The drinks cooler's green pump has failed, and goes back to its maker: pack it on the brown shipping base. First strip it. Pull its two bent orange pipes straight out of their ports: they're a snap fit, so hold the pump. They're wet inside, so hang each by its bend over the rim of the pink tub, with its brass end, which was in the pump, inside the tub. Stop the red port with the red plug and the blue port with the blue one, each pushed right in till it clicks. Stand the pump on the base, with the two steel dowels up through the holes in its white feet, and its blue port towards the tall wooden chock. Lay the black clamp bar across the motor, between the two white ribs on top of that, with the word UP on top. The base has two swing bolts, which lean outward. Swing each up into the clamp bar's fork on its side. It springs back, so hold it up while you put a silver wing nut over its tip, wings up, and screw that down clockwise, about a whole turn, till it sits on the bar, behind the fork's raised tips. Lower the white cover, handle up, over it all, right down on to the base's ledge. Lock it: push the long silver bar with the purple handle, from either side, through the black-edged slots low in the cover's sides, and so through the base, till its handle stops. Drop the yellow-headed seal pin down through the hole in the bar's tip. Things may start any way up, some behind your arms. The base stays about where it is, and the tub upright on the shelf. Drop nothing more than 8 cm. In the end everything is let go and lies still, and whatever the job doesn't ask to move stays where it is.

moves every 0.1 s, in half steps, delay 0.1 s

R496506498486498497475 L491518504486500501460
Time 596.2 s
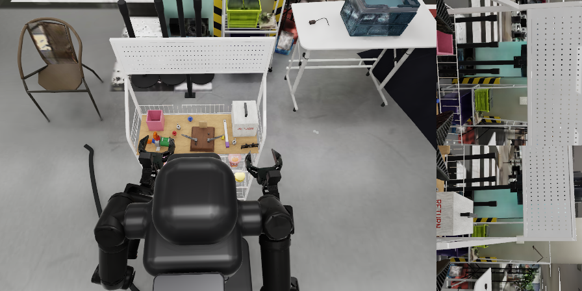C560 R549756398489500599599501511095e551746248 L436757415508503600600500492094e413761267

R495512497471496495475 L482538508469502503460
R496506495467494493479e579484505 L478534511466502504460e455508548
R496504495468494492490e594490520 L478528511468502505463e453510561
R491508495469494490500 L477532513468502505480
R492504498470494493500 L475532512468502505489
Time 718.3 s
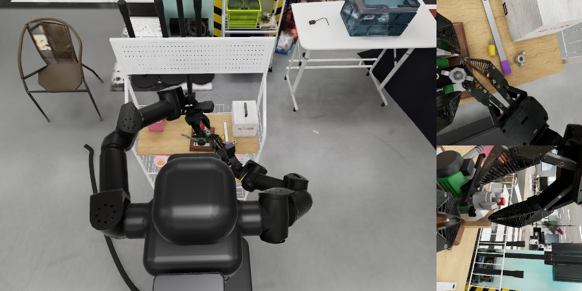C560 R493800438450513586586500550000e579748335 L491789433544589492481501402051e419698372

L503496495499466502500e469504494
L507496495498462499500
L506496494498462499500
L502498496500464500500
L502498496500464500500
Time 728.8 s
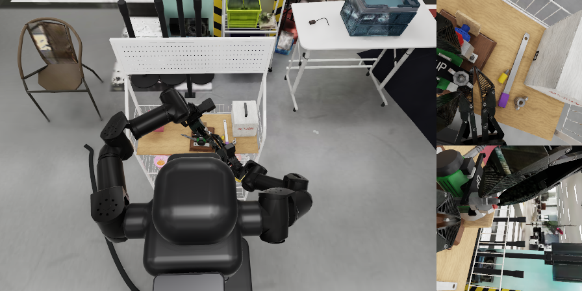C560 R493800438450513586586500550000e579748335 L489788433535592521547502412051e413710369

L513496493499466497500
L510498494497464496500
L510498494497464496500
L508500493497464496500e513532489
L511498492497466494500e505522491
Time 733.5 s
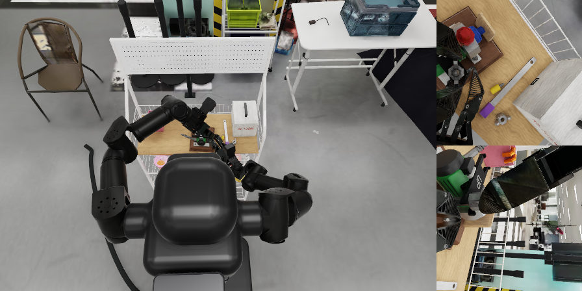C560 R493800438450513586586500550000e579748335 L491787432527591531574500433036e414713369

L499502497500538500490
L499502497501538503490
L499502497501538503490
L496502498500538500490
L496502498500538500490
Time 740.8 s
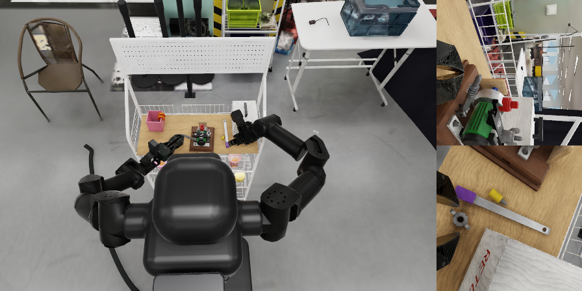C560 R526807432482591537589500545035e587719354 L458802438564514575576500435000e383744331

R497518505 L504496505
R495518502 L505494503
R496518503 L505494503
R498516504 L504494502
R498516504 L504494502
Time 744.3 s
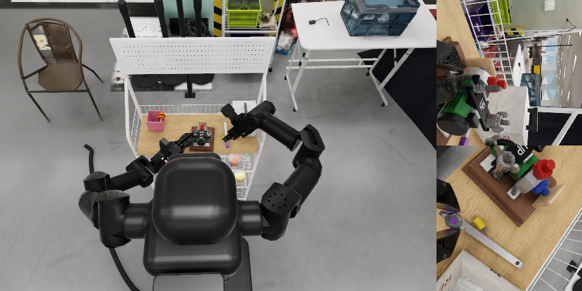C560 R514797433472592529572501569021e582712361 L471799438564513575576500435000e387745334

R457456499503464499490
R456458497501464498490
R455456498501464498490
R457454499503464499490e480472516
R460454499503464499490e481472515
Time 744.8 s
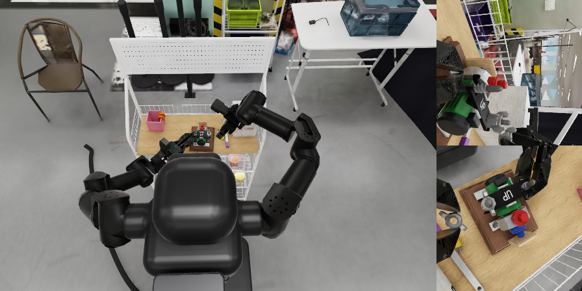C560 R503787432464592518545500589021e577703366 L471799438564513575576500435000e387745334

R457454495500464500490
R457456499502464501490
R461458501503464499490
R461464501501464498490
R457468504501464498490
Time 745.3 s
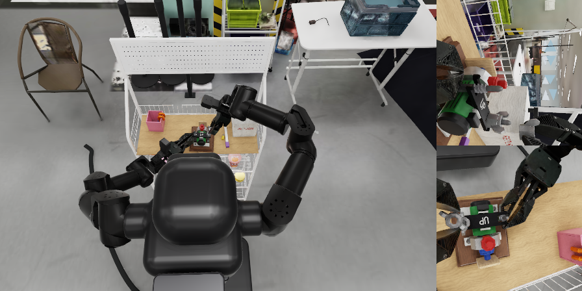C560 R491776430459591504512501599021e571696369 L471799438564513575576500435000e387745334

R460476506503466499490
R459482507502466501490
R456494510500466500490
R457504513501468498490
R474504511501482498490
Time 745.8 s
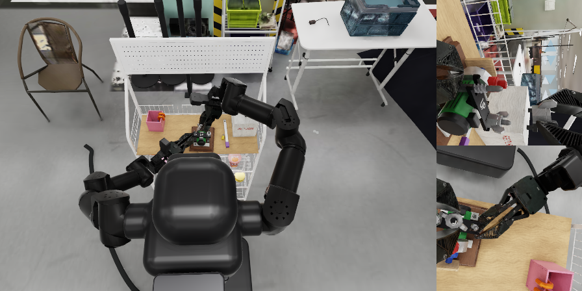C560 R479772430460591491478500598021e559693373 L471799438564513575576500435000e387745334

R481510510500486500490
R478510511500482500490e463524505
R476512507500484500490
R477506505501488503490
R487504507502492501490
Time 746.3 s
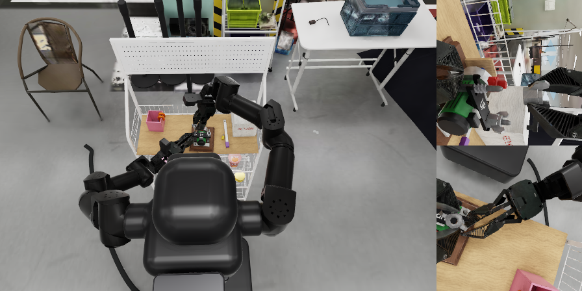C560 R474774432463592485463500593021e549697375 L471799438564513575576500435000e387745334

R494508503
R496512503
R497514501
R496514503
R496512503500498500490
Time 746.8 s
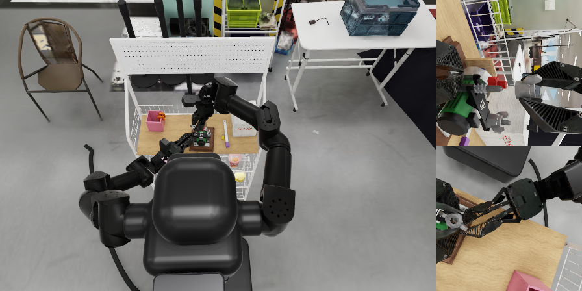C560 R472777432463591485460499592021e546699375 L471799438564513575576500435000e387745334

R497508501
hold
hold
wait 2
R502512501505500498490
R503524499510500499490
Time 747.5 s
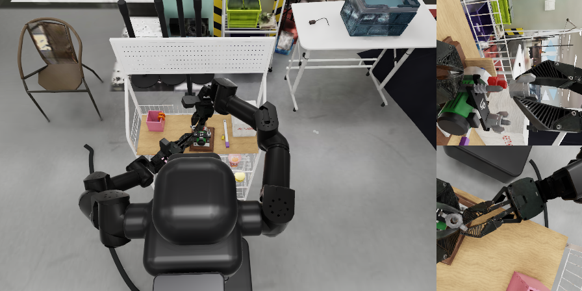C560 R472778433463592485460499591021e546700375 L471799438564513575576500435000e387745334

R503530495
R501530494
R499524497
R503518499
R502514501
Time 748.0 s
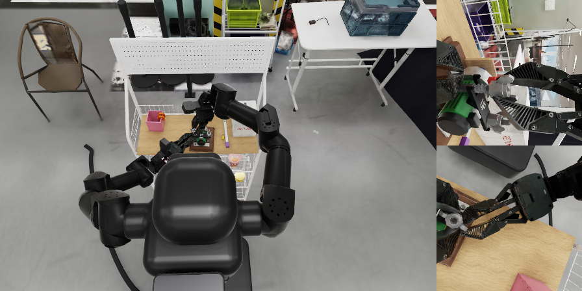C560 R472785432463592488459496591021e547702374 L471799438564513575576500435000e387745334

R502512501
R502512501
R502512501
R502508501500516500490
R503506499500532500490
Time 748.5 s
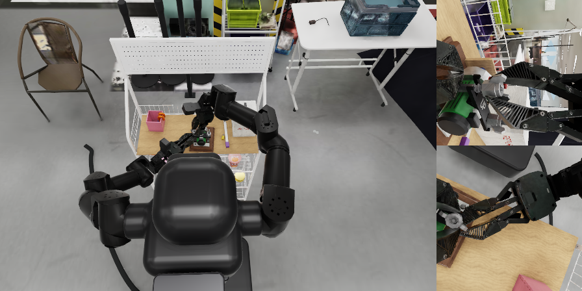C560 R472787433463592489462495592021e547704374 L471799438564514575576501435000e387745334

R505504498501536498490e530510496
R505504498499536497490e522516494
R501504498500538500490
R503504499500536500490
R503504499500536500490
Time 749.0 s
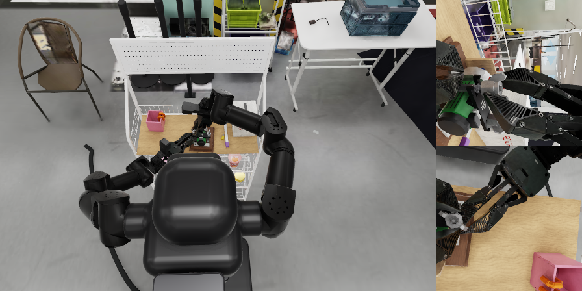C560 R472787433461592502494495600021e552706373 L471799438564514575576500435000e387745334

R503504499500536500490
R503504499500536500490
R504504497498538499490
R504504497498538499490
R503504499500536500490
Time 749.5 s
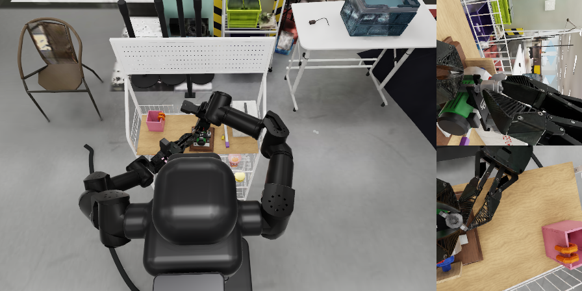C560 R472787433464592515527495596021e551711372 L471799438564513575576500435000e387745334

R501504498500536500490
R501504498497536501490
R501504498497538501490
R501504498499538502490
R501504498498538504490e470538484
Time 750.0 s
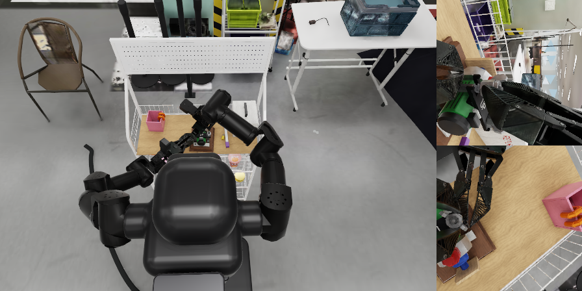C560 R472787433472592527557494582021e544722369 L471799438564513575576500435000e387745334

R502504496496538503490e479524488
R504504497496538503490
R501506498496538503490
R502506496496538503490
R502504496496536503490
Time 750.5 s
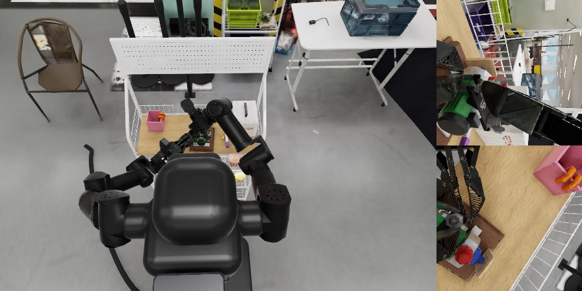C560 R472787433481592535582495558021e536731365 L471799438564513575576500435000e387745334

R501506498497536501490
R501506498500536500490
R501506498500536500490
R502506496500536500490
R501504498498536499490
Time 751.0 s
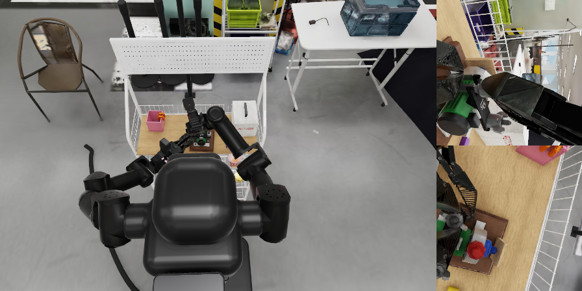C560 R472788433492592538596497527021e535736361 L471799438564513575576500435000e387745334

R501504498498536499490e502504496
R501504498501520498490
R501504498
R501504498
R501504498
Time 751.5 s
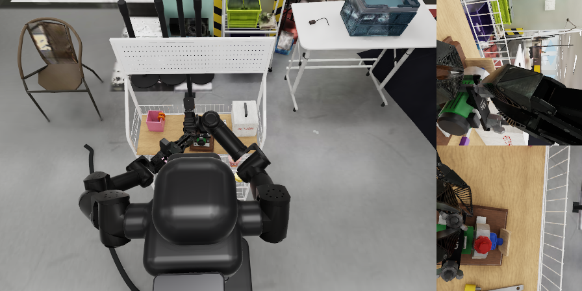C560 R472788433500592539600496508021e534737360 L471799438564513575576500435000e387745334

R501504498
R501504498
R501504498
R501504498
R501504498
R501504498
R501504498
R501504498
R501504498
R501504498498500499532
R501504498498500499532
R501500498500500500528
R498496499502498501512
R499496502
R497496501
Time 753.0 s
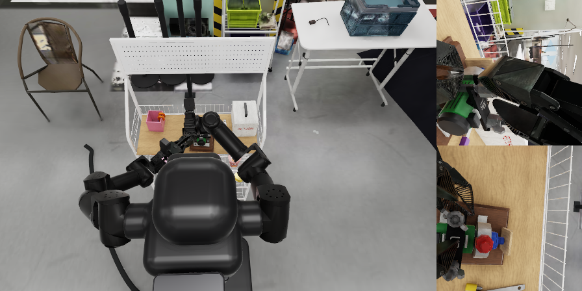C560 R473789433501592539600496508051e535737360 L471799438564513575576500435000e387745334

R499496502
R499496502
R499496502499486502500
R499494502497470501500
R503492506498466499500
R502490505498466499500
R504492505498466499500e532444533
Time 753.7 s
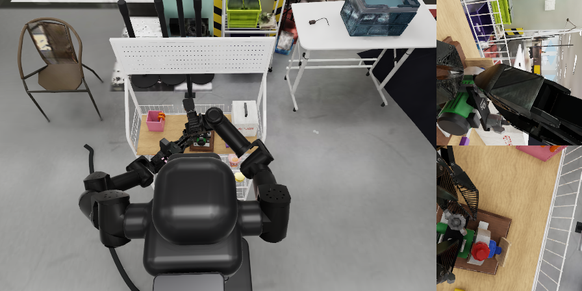C560 R472789432492593536596497529051e538733363 L471799438564513575576500435000e387745334

R505490507500466500500e531438535
R510490510503466495500
R502492505499466497500
R502492505498466499500
R505490507499466497500e513436523
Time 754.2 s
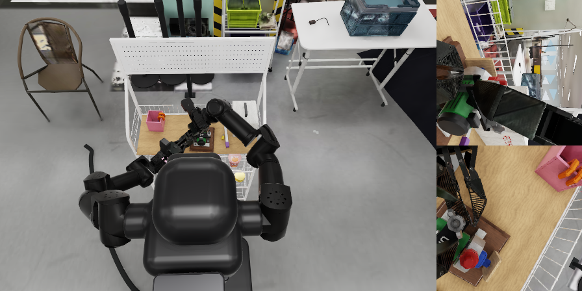C560 R472789432481594529582499558051e542721370 L471799438564513575576500435000e387745334

R504490505499466497500e513430523
R509490509503464495500
R504490505502464496500
R501490503500466496500
R502492505500466496500
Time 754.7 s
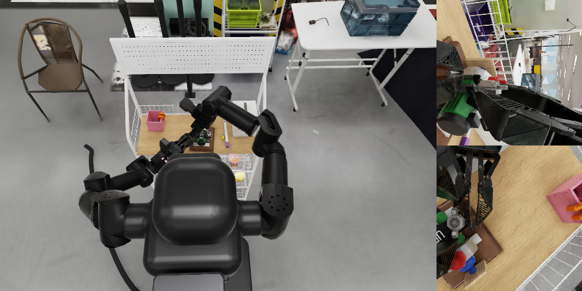C560 R472788432474594520559499581051e544708374 L471799438564513575576500435000e387745334

R500492504499464497500
R501492503500464496500
R503494504502466496500
R501494503502464496500
R504496502500464496500
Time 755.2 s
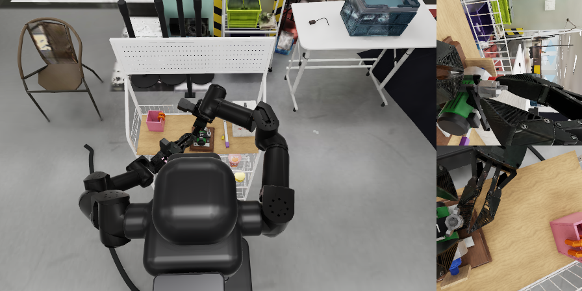C560 R472788432471595510530500595051e544699375 L471799438564513575576500435000e387745334

R503494504500466496500
R500494504501466498500
R502494505501466498500
R503494504500466496500
R500494504502480496500
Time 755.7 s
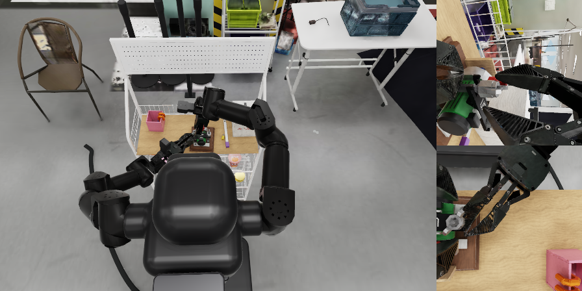C560 R472787432472596499498500600051e543695375 L471799438564513575576500435000e387745334

R499496506e500506500
R498496504e503506499
R495496497
R496494500
R497494501
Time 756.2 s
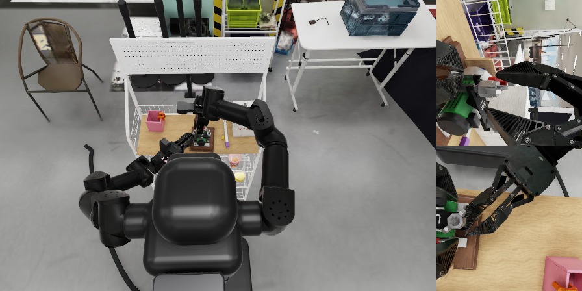C560 R473787432473596498492500600051e542696375 L471799438564513575576500435000e387745334

R496496500
R496496500
R495494502
R496494500
R496494500
R496494500
R496494503
R496494503
R496496503
R496496503
R496496503
R497496501
R497496501
R496496500500500500460
R495498502500500500460
R496498500499500502460
R496498498499500502475
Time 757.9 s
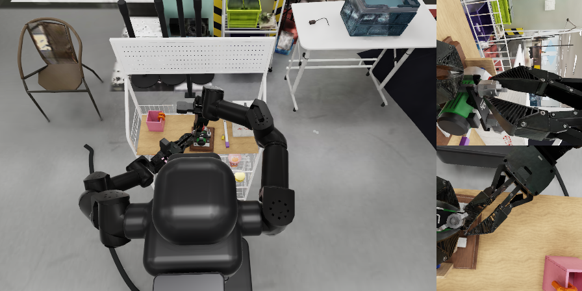C560 R473787433473596498492499600023e542696375 L471799438564513575576500435000e387745334

R496500495499516502479
R495500497500532500479
R495498497500536500479
R495498497500536500490
R495498497499536502490e496530498
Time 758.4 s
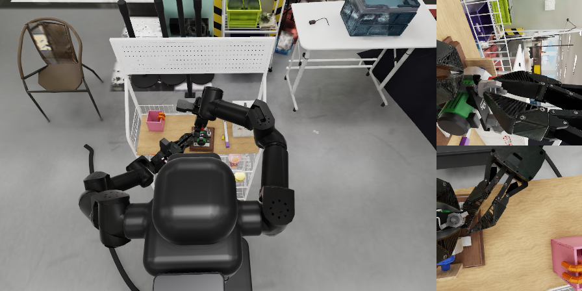C560 R473787433473596505515499599022e542697375 L471799438564513575576500435000e387745334

R495498497499536502490e495534497
R495500497499536502490
R495498497499536502490
R495498497499538502490
R494500499498538504490
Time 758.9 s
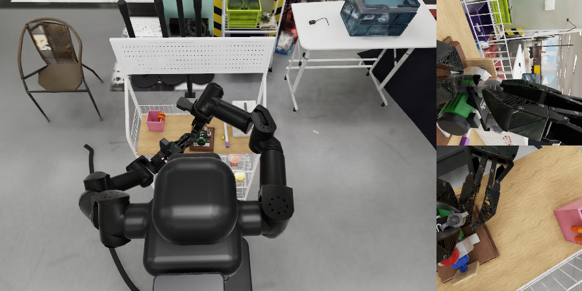C560 R473787433477596514547498588022e540704374 L471799438564513575576500435000e387745334

R494500499498538504490
R496498500498538504490e489522494
R494498499498538504490e494518494
R500500500499538502490
R496500500499536502490
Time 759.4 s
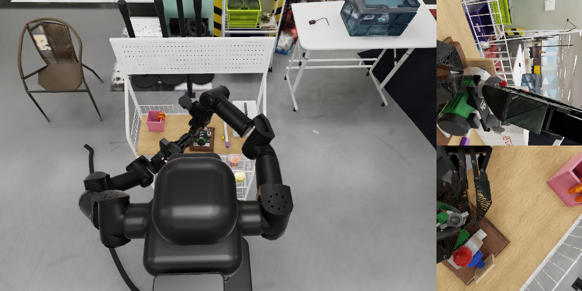C560 R473787433483596521574498567022e536712372 L471799438564513575576500435000e387745334

R496500500498538504490
R496500500500538504490e509528491
R496500500500538504490e518524492
R499500502501536498490
R497500501500536500490
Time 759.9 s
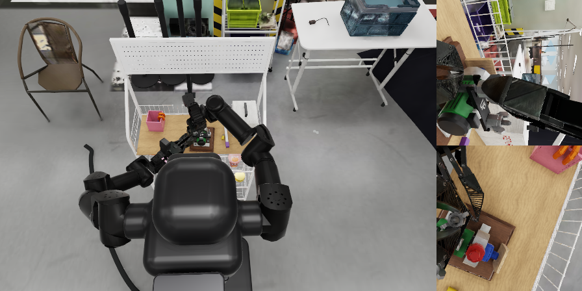C560 R473788432490596526593500537022e537721370 L471799438564513575576500435000e387745334

R497498501501536503490
R497498501502538501490e513514493
R497498501500538500490e511506497
R499498502501534498490
R499498502502536501490
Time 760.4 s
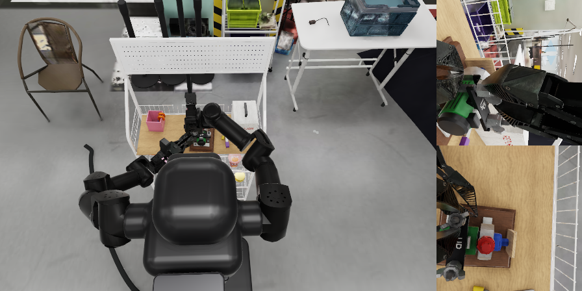C560 R473788432499596527600500504022e538726367 L471799438564513575576500435000e387745334

R499498502502538501490
R499498502500538500490e509476512
R501498503501536498490
R501498503503534499490
R502498501503534499490
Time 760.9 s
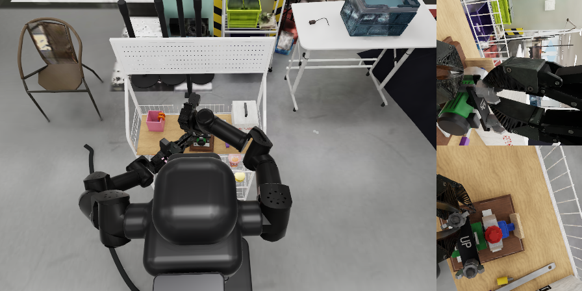C560 R472788432508596526595500469022e537724368 L471799438564513575576500435000e387745334

R502498501501536498490
R502498501501536498490
R502498501501536498490
R502498501501536498490
R504498502501520498490
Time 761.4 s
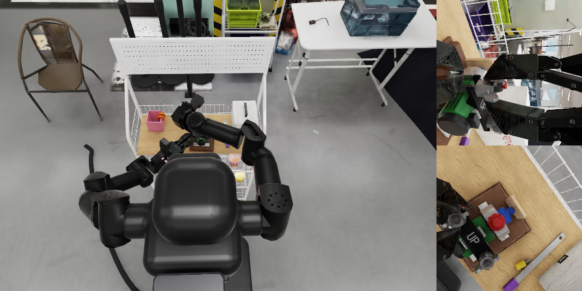C560 R472788432516596522579501439022e534718370 L471799438564513575576500435000e387745334

hold
hold
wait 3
R502498501501500498531
R501498503501500498531
R499498502500500500527
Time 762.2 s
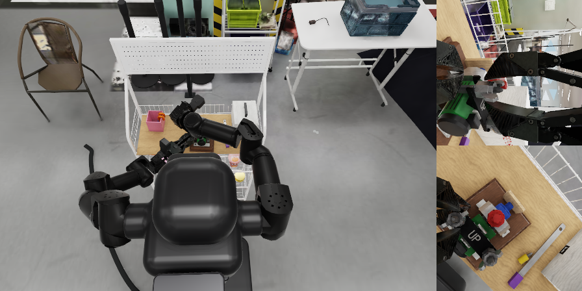C560 R473788432518596521576500435032e532717371 L471799438564513575576500435000e387745334

R496500500499500502512
R494500499
R494500499
R492500498
R492500498
